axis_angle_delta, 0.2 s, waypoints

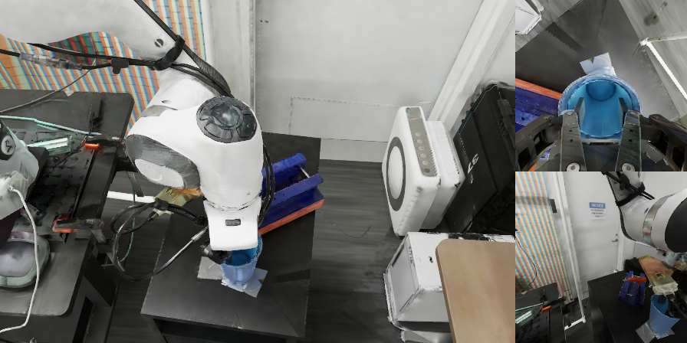R 532 -155 118, -1 2 -100, -60 -80 -1, 45. Camera 602 -501 821, -5 59 -80, 100 9 0

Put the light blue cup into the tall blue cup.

position: -0.1 0.1 -1.2; rotation: -0.87 -0.31 0.38 1.2; gripper: 5.5
